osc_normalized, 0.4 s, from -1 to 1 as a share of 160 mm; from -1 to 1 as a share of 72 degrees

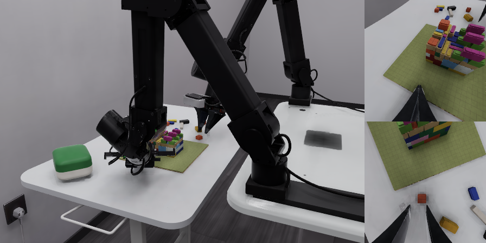R 261 -80 33, 15 38 -91, 93 -37 0, 25. L 346 155 15, 34 -75 -56, -91 -42 1, 0. Camera -72 841 409, 38 -86 -34, -91 -40 0

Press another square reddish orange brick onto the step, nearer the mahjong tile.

[-0.002, 0.002, -0.008, 0.000, 0.000, 0.000, 0.43, 0.000, 0.000, 0.000, 0.000, 0.000, 0.000, 1.00]
